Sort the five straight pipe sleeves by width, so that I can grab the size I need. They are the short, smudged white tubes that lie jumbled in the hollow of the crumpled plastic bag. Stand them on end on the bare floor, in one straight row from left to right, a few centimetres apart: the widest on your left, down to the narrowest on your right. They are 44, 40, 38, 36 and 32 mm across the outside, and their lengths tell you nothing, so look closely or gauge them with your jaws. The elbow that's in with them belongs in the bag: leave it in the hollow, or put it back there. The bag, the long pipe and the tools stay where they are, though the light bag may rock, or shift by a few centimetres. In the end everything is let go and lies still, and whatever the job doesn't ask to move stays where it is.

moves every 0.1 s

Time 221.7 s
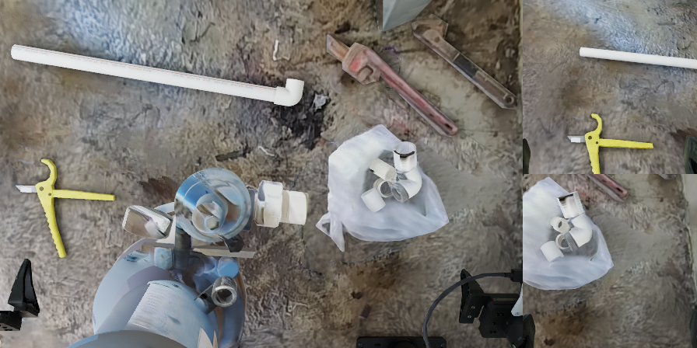C596 R596688194501588547600500499098 L401691201503555583600497498098

R498507510497499500495
R495515521494497500495
R492522530492496499491
R492522535492496498493
R493518533494497498500
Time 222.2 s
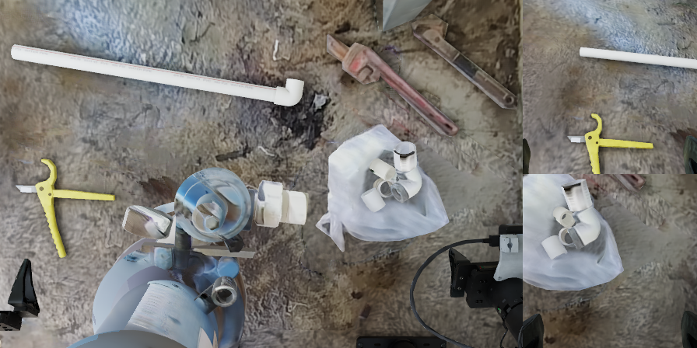C596 R593698202498594534600501505087 L401691201503555583600497498098

R493516534495498497493
R492514535497497497493
R491515536497497497500
R495507526500499497500
R493508527500498497494
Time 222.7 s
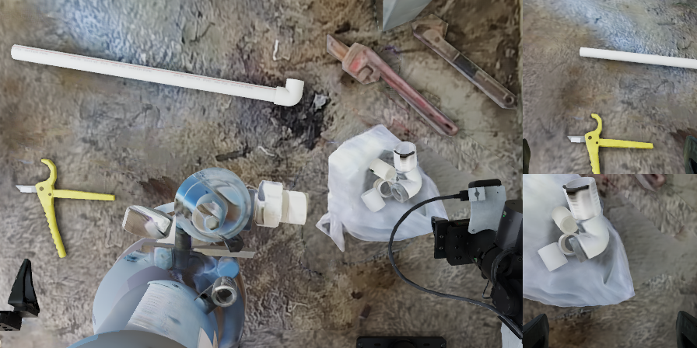C596 R589709212498597524600500510079 L401691201503555583600497498098

R491508530499498497494
R488515536497497497500
R492512527498498497500
R492511526498498497492
R490509530499497496492
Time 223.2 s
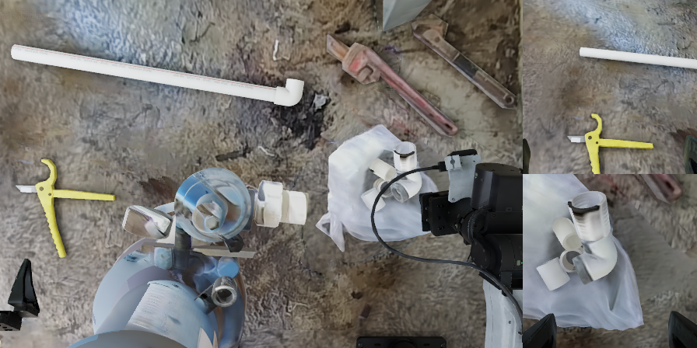C596 R584717222500599517599498514069 L401691201503555583600497498098

R486515535497496496500
R486521532494496496494
R488519528495496496494
R490514524497497496500
R493507520500498497500
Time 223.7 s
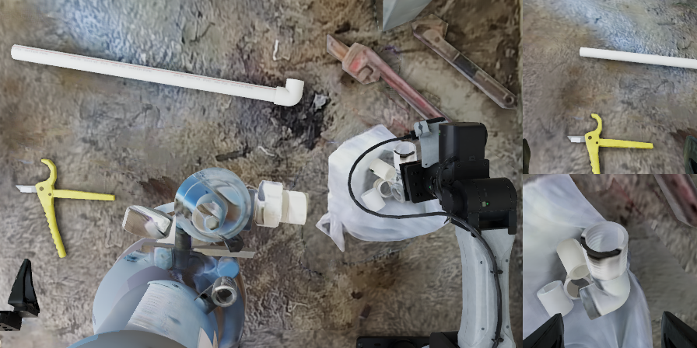C596 R579727232503600506598496520062 L401691201503555583600497498098

R495505516500498497500
R496505513500498497500
R496506512
R496506510500499498500
R497504510
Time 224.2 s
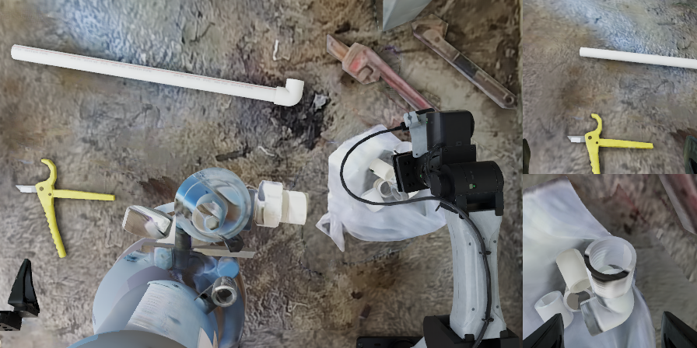C596 R577731234504600503597495522062 L401691201503555583600497498098

R498501509
R498502508501499498500
R498502508
R498504507
R499502506
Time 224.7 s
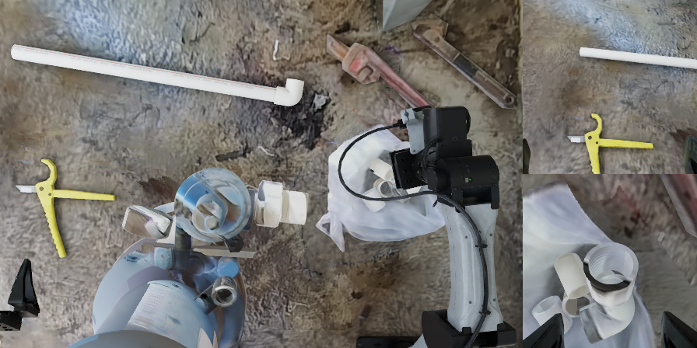C596 R577733235505600502597495522062 L401691201503555583600497498098

R499501505
R499501504
R499501504
R499501504
R499501504
R499501504
R499501503
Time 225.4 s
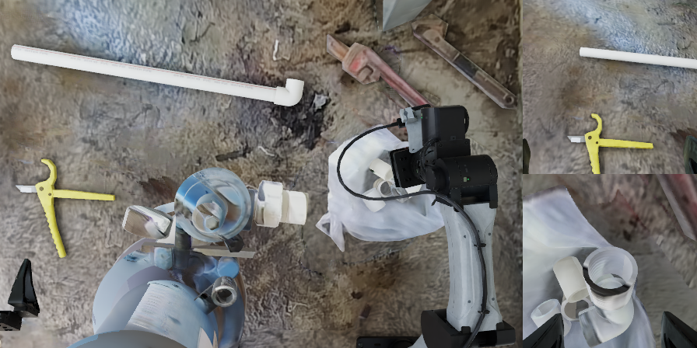C596 R577734236506600502597494523062 L401691201503555583600497498098

R499500502
R500498502
R500498502
R500497501
R500498501
R500498501
R500498501
R500498501
hold
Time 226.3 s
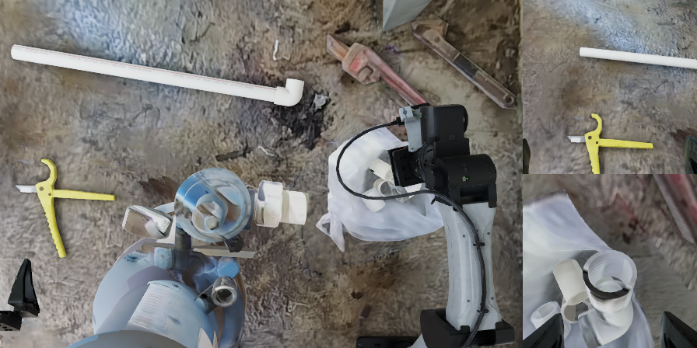C596 R577733237506600503597493523062 L401691201503555583600497498098

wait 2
R501507498
R501514497
R502524494
R503523491
R503514492
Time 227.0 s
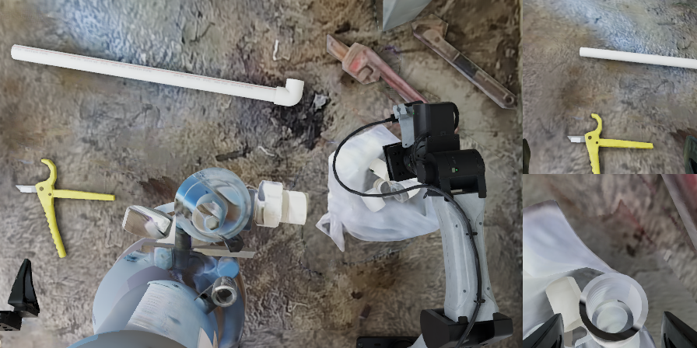C596 R577742238506600503597493523062 L401691201503555583600497498098

R503508492
R503506493
R503505492
R503501492
R504500493
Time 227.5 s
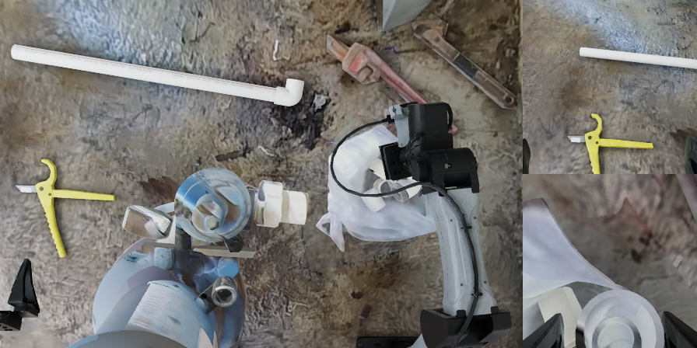C596 R577747238506600502597493523062 L401691201503555583600497498098

R504500494
R503499494
R503498495
R503497497
R503497497
R503497497
R503497497
R502497497
R502497497
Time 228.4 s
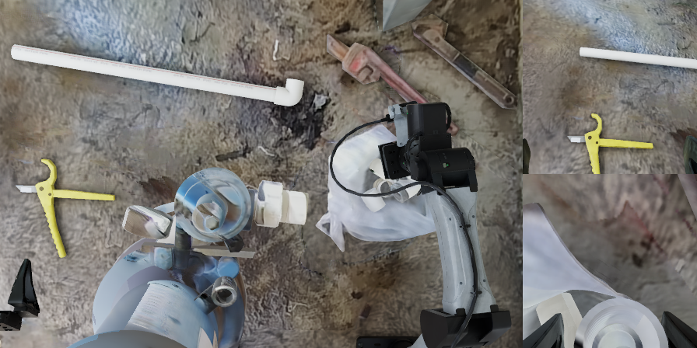C596 R577749238506600503597493523062 L401691201503555583600497498098

R502497497
R502496497
R502496498
R502496499
R501497500
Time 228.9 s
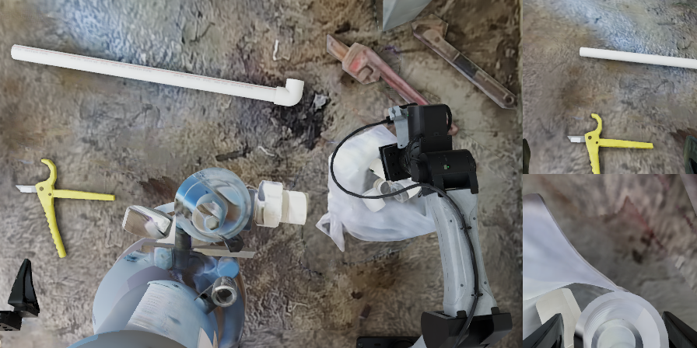C596 R577748237506600503597493523062 L401691201503555583600497498098

hold
hold
hold
R500500500500500501476
R500500500500500501476
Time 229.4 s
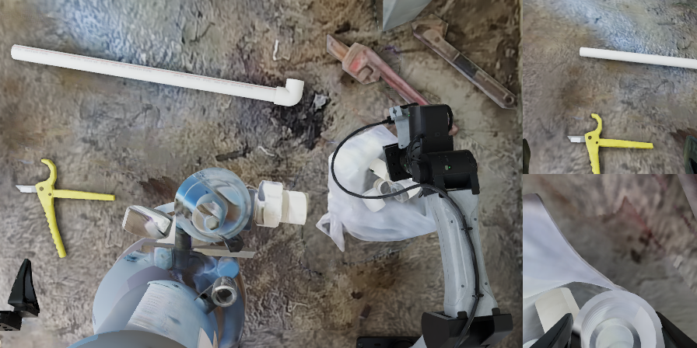C596 R577748237506600503597493523047 L401691201503555583600497498098

R500500500500500501488
R499500500500500501494
R499500500500500500494
R500500500500500500494
R498496502500500500504
R496492503
R494482504
R492473508
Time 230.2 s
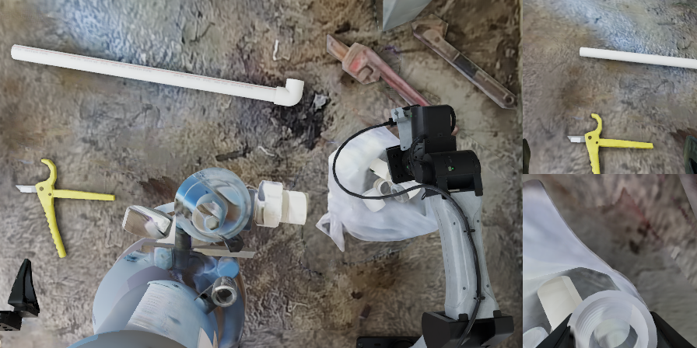C596 R578744236506600501597494523044 L401691201503555583600497498098

R490471510
R490473509
R490483506
R491494505
R492504504
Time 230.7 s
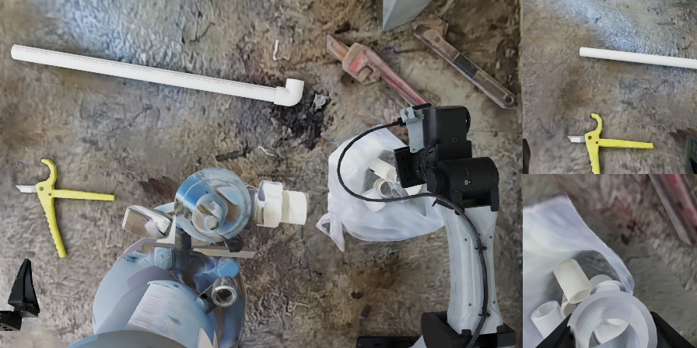C596 R577732237506600505597493523044 L401691201503555583600497498098

R492508504
R492510505
R492510505
R492510504
R492511505
R494510503
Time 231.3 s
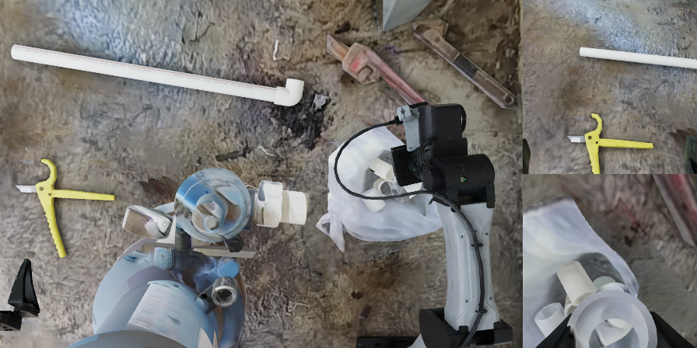C596 R575733237506600504597493523044 L401691201503555583600497498098

R497505502
hold
hold
hold
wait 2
R493501498502500501500
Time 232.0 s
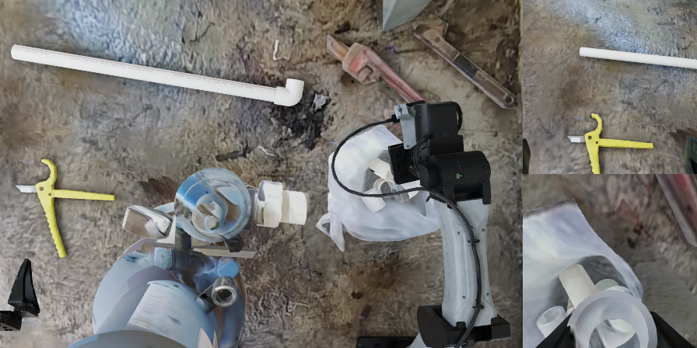C596 R575734238506600504597493523044 L401691201503555583600497498098

R486501496505500502500
R474501489508500503500
R466492481511500504500
R462484476514500505500
R462484473515501506500
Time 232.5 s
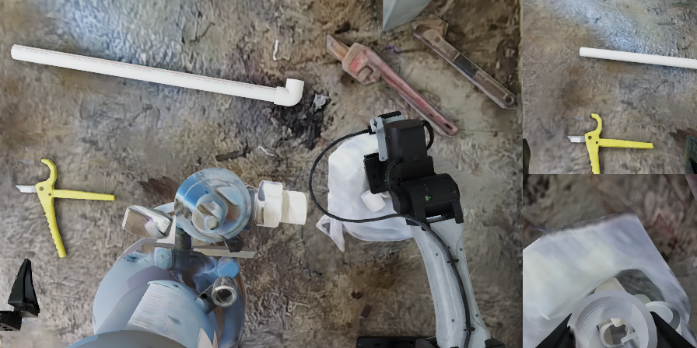C596 R563737235502599517597494524044 L401691201503555583600497498098

R472489475511501505500
R473495473510502504500
R473497472511502504500
R472497470510502504500
R473495468511502504500
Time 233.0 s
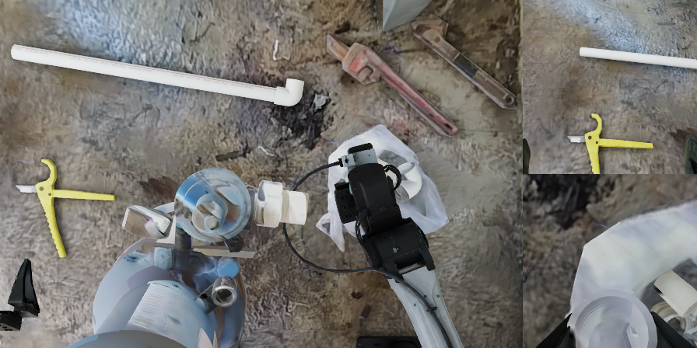C596 R548736225494595531597498525044 L401691201503555583600497498098

R476496469513503503500
R478498466512504502500
R479500465512504502500
R481501466513504503500
R483502466512505502500
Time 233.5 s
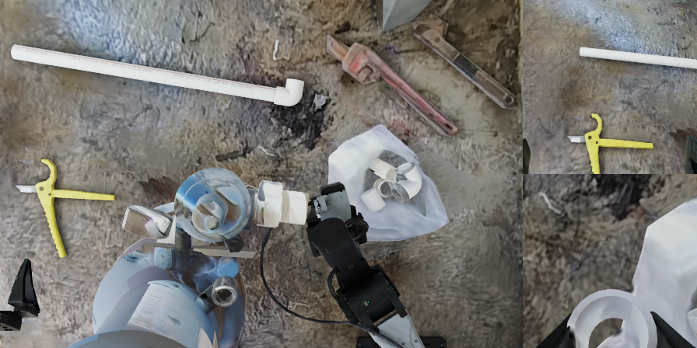C596 R535737212487588546596500527044 L401691201503555583600497498098

R486502465513505502500
R487503466514505503500
R489504466514506502500
R492505466514506502500
R493506465515506503500
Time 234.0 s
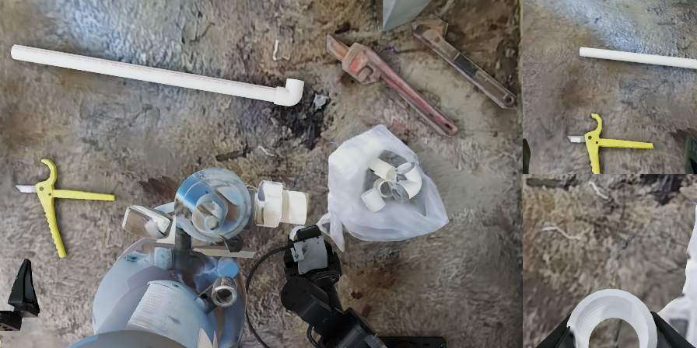C596 R524740196481578559596501529044 L401691201503555583600497498098

R496506466515507503500
R499508467516507503500
R501509468517508504500
R505510470517508503500
R508514474517508504500
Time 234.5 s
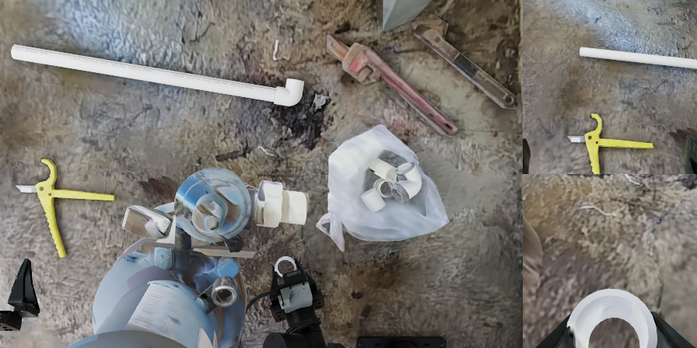C596 R516744180475565572595503530044 L401691201503555583600497498098

R511517479516508504500
R515519484513508501500
R517522491509508498500
R516519497508507499500
R516518500506506499500
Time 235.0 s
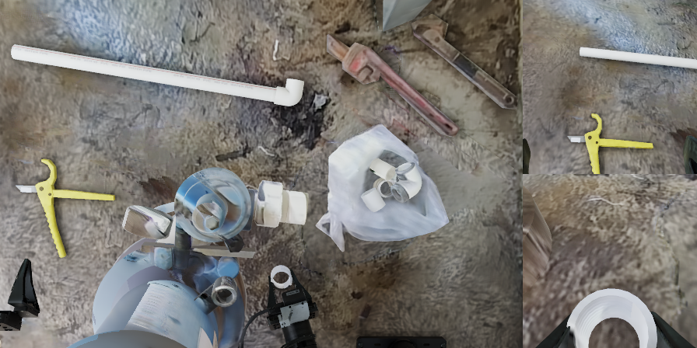C596 R516752174474555579596505528044 L401691201503555583600497498098

R517516499505504498500
R515511500504504497500
R514509500504503497500
R513509501503503498500
R513510501503503498500
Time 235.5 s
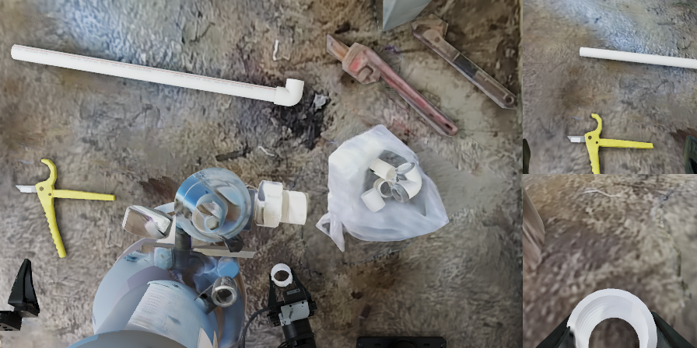C596 R516756174475554581596505526044 L401691201503555583600497498098

R514511501503503497500
R514509501503502497500
R515507501503502497500
R514507501503502497500
R514506501502502497500
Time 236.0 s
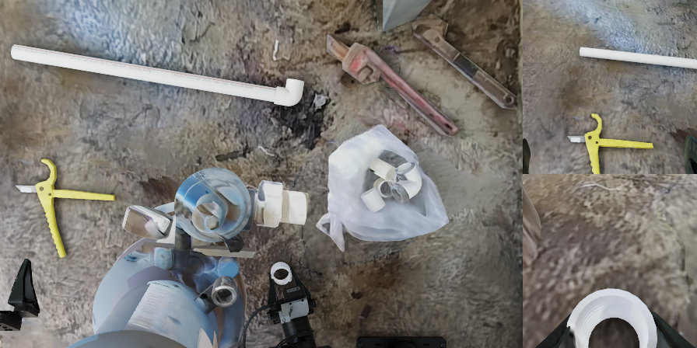C596 R516758174475553581596506526044 L401691201503555583600497498098

R514504501502502496500
R514502501502502497500
R514502501503502497500
R514502501503502497500
R514502501502502497500
R512502501502502497500
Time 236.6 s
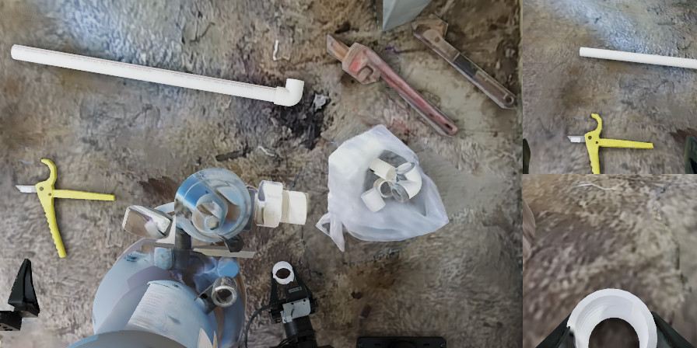C596 R517759174476552582597505525044 L401691201503555583600497498098

R509502500501501497500
R507502500
R505502500
R503501499
R502502499
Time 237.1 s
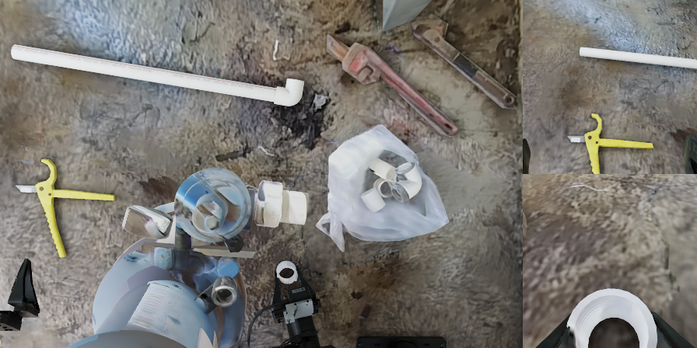C596 R519759174477552583597504524044 L401691201503555583600497498098

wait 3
R498499499
R497497499
R496496500500500500522
R495497501500500501522
R491494502501500504513
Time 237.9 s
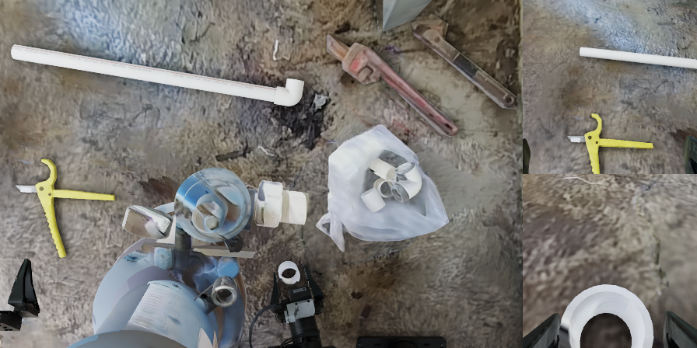C596 R521760174480553582597499525065 L401691201503555583600497498098

R490494502501500505500
R490494502501500505500
R491494502501500505500
R493488499500500504500
R494481497
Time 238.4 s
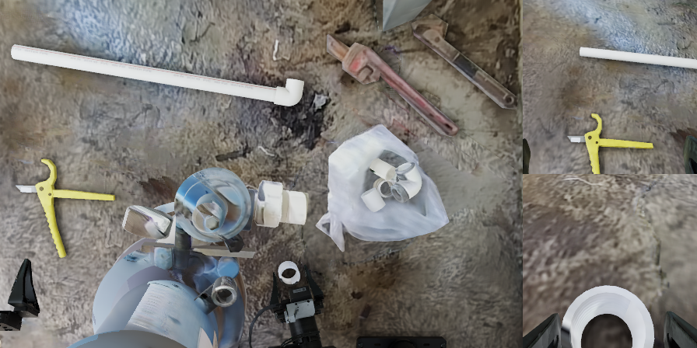C596 R522759173480554582597497525066 L401691201503555583600497498098

R493467495500500504500
R488454494501500508500
R488447500498499509500
R490445507496498507500
R494449521491494504500
